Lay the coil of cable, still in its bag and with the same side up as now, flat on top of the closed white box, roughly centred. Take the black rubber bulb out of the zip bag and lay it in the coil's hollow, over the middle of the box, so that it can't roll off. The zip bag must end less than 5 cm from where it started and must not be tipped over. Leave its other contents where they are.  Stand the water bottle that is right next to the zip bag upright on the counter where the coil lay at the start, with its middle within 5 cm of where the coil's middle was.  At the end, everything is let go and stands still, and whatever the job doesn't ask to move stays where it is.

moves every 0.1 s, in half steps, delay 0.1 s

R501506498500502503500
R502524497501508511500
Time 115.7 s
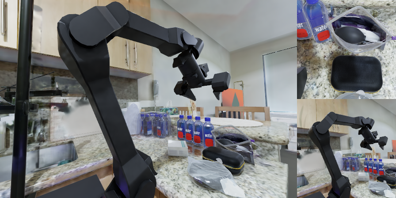C498 R558500361558566549565499424086

R503550492499518520500
R504572488499528530500
R504590482499536537500
R499602476498542542500
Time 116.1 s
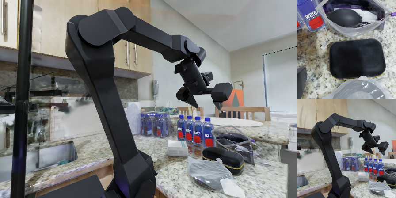C498 R558511359553575540553508415086

R492606471496548543500
R487608464493552541500
R482604458492554539500
R476598456490554535500
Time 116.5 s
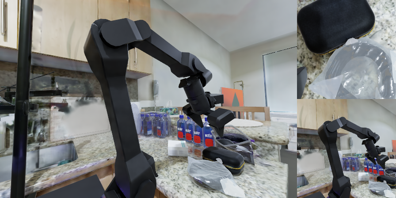C498 R556532352540589520518514403086

R475588454489550530500
R475574457487546523500
R476558463488538518500
R481540472490528513500
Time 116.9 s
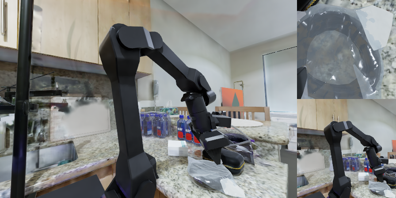C498 R551548343526597500483504402086

R488526483494518508500
R495510493498508503500
hold
hold
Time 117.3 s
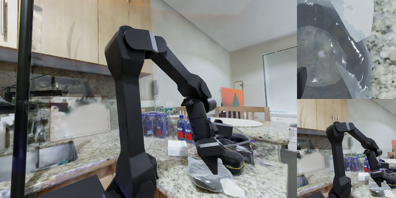C498 R548552339521598493472499404086

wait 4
R500512500500500500487
R500524500500500500487
R501530498
R501522498500502500505
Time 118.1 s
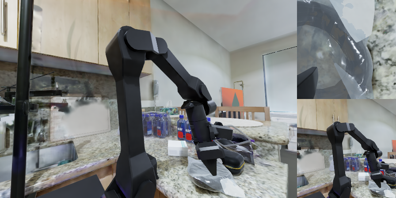C498 R548555339521598493472499404071

R500524500500502500485
R500526500500500500485
R500530500
R500526500
